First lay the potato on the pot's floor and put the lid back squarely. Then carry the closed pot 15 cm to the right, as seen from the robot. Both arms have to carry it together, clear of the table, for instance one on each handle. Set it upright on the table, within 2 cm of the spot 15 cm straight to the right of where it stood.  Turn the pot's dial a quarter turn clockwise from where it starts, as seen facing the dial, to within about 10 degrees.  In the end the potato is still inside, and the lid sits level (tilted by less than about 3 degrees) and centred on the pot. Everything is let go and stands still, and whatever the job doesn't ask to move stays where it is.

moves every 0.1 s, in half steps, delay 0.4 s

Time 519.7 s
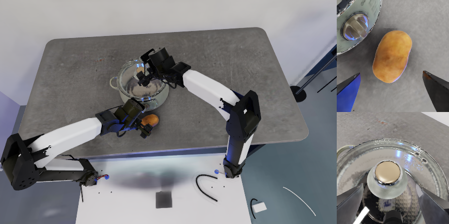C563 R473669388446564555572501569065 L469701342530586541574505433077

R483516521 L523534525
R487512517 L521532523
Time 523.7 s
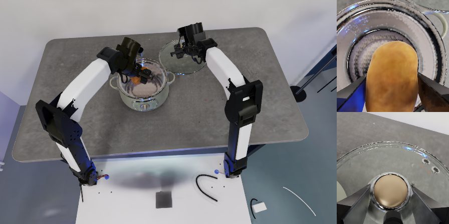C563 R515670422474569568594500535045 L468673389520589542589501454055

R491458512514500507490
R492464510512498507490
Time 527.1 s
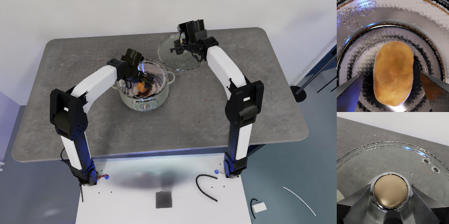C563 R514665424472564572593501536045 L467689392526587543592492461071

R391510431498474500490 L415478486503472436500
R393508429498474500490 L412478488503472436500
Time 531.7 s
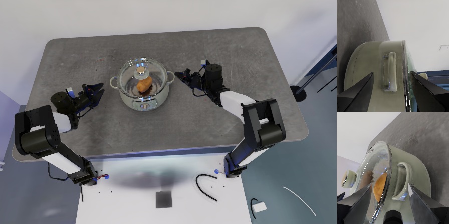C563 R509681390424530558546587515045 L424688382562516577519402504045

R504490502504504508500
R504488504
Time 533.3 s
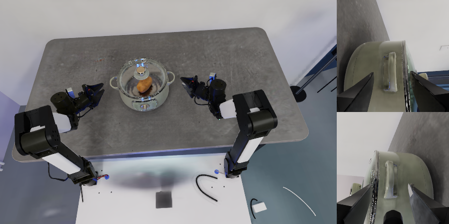C563 R513688390425515564520598500043 L424689383562516577519402505043

R467514527 L521502533
R481512515496500500463 L509500520500498498463
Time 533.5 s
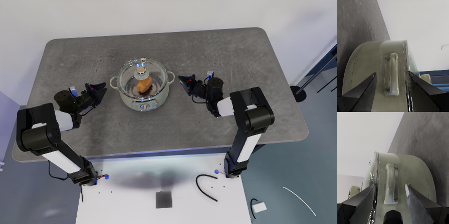C563 R510689393424515563520598501038 L427689385562516577520402504038

R492510506496500500463 L502498510500498498463
R498508500496500502477 L498498506500498498477
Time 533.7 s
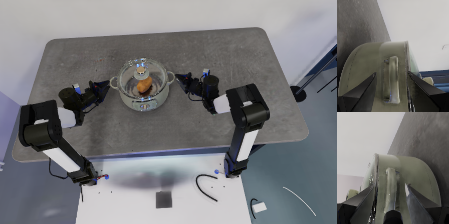C563 R506689396424515563520598502037 L430690389562516577520402504037

R498504500498500502490 L498502504498498498489
R498502500498500502489 L498502504498498498489
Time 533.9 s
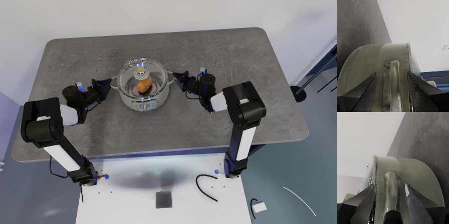C563 R503690398424515563520598501024 L432691391562516577520402504023

R498502502498500502489 L498502504498498498489
R498502500
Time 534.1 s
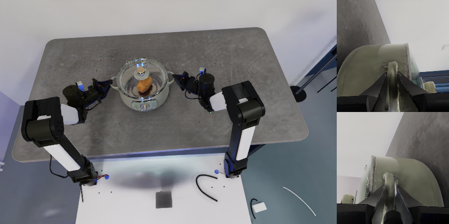C563 R503690398424516563521598501012 L432690392562516577520402503012

R498502500
hold
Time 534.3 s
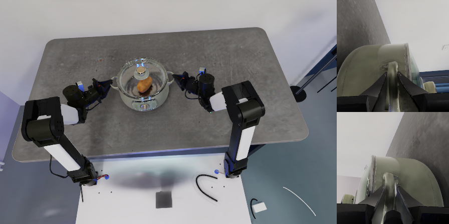C563 R503690398424515563521598501012 L432690392562515577520402503012

hold
hold
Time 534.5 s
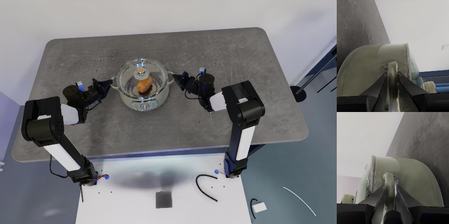C563 R503690398424515563521598501012 L432690392562515577520402503012

hold
hold
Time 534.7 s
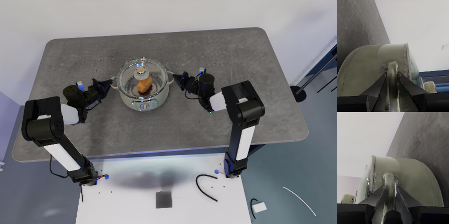C563 R503690398424515563520598501012 L432690392562515577520402503012

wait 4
R498490500 L498488500
R498476500 L498476500
R502456498 L502456500
R504438498 L506434498
R534436501508498502490 L534434501508502500490
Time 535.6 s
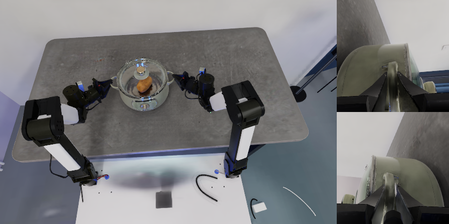C563 R503690399424515563520598501012 L432690392562515577520402503012

R560434507514498503490 L562434507514504501490
R582436510520496503490 L586440510520506501490
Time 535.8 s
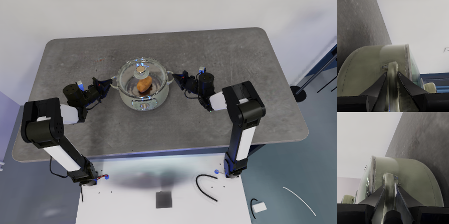C563 R503690398425519563521598497012 L432689392561519577520402508012

R590440512524498503490 L590444510522506501490
R590440512528498503490 L592444512524506499490
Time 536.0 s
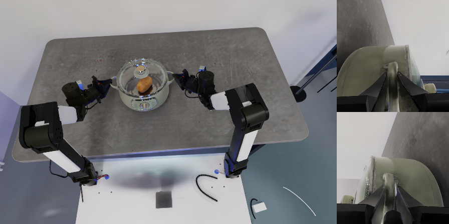C563 R504689398425522563522597492012 L432688391560522577520403512012

R592440512528498503490 L592446512524506499490
R591440514528498501490 L594448512522506499490
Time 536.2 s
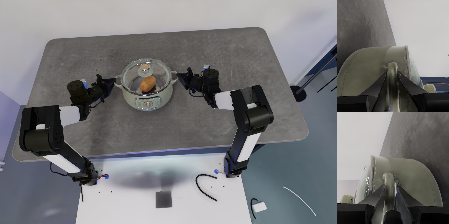C563 R510689398425525562522597488012 L439688392559524577520403515012

R592440512528496501490 L594446510522506499490
R580450512528496499490 L580458510522506497490
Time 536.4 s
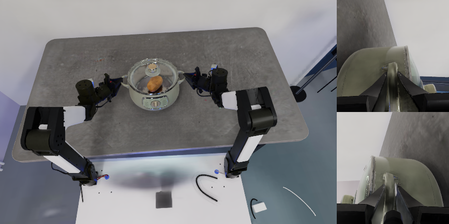C563 R518689398425525562521597487012 L447687392559525577521403515012

R566462511528496497490 L568468509522506497490
R536480510528496497490 L540482508522506497490
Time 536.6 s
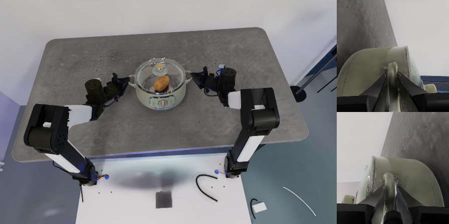C563 R527688399425524562520597487012 L455687393559525577521403515011

R518494509524496497490 L520496505518506497490
R506498504522496497490 L508498502514506497490
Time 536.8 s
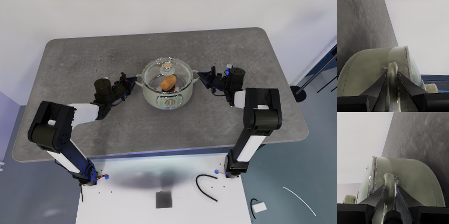C563 R535688399425523563518597487012 L463687393559525577522404515012

R504502500516496497490 L506500498510506496490
R502506498512498497490 L504504496506506498490
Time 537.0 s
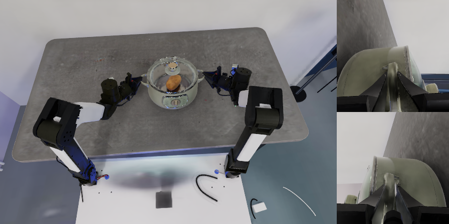C563 R540688400425521563518598489012 L468688394559523577522403512012

R502510498508498496490 L504510494506506498490
R502508496506498496526 L504508494504506500525
